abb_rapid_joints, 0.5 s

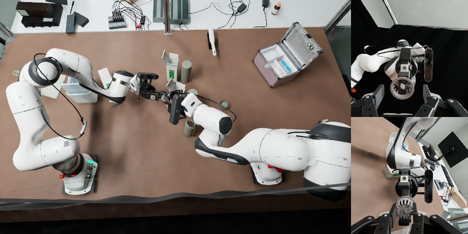R joints -6 -27 83 -150 32 198 -40, 246 22 324, 60 62 -50, 73 -19 66, 32. L joints 14 53 -51 -119 -69 89 105, 256 37 313, -61 -62 50, -31 76 57, 72. Camera -217 7 1226, 38 -2 -93, -5 -100 1
T_ROB_R: MoveAbsJ [-5.9,-27.4,83.2,-150.3,32.1,197.8,-40.0], vmax, fine, tool0;
T_ROB_R: g_MoveTo 31.8;
T_ROB_L: MoveAbsJ [13.5,53.4,-50.5,-118.6,-69.3,88.9,105.0], vmax, fine, tool0;
T_ROB_L: g_MoveTo 72.0;

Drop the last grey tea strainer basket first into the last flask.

T_ROB_R: MoveAbsJ [-6.1,-27.1,83.5,-150.4,31.8,198.0,-39.8], vmax, fine, tool0;
T_ROB_R: g_MoveTo 0.0;
T_ROB_L: MoveAbsJ [13.9,53.5,-50.8,-118.7,-69.3,89.1,105.0], vmax, fine, tool0;
T_ROB_L: g_MoveTo 68.3;
